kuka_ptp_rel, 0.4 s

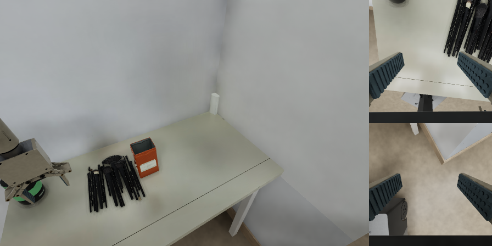R joints 118 -87 69 82 -9 -59 -154, 410 -447 -235, 32 -3 -95, -2 -100 2, 76. L joints -73 67 44 -95 -121 66 -90, 602 371 158, 7 6 -100, 61 -79 0, 76. Base. Head 0 39. Camera 339 0 620, 78 -1 -63, 0 -100 1

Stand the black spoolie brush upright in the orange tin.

SET_base({forward 14.4, left 13.5, turn_left -1.59})
